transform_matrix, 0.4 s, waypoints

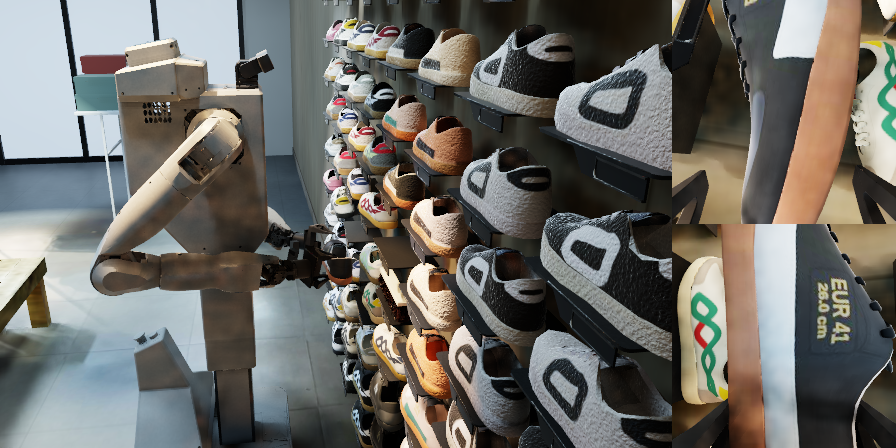R 323 -75 191, 88 43 -17, 21 -3 98, 69. L 349 102 183, 74 -67 5, -7 -15 -99, 89. Camera 70 -1746 949, 15 93 -34, 99 -16 0
right matrix: -0.417 0.209 0.884 0.323 0.901 -0.034 0.433 -0.075 0.121 0.977 -0.174 0.191; gripper: 0.069
left matrix: -0.668 -0.068 0.741 0.349 -0.726 -0.155 -0.670 0.102 0.160 -0.986 0.054 0.183; gripper: 0.089

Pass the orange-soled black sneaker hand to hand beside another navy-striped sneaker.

right matrix: -0.417 0.208 0.885 0.323 0.901 -0.034 0.433 -0.075 0.120 0.978 -0.173 0.191; gripper: 0.028
left matrix: -0.674 -0.071 0.736 0.361 -0.721 -0.158 -0.675 0.091 0.165 -0.985 0.055 0.187; gripper: 0.090
